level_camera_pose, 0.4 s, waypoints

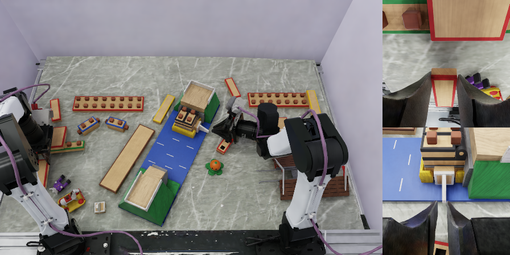R 109 915 560, -89 25 39, 41 1 91, 12. L -443 927 440, 1 100 -2, 99 -1 11, 31. Camera 974, 3 85 52, 100 -3 0
R527729390411525539541501591012 L389732360501600498599499511031

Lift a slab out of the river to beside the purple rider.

R527729390411525539541501591011 L382733360500600502600500503000
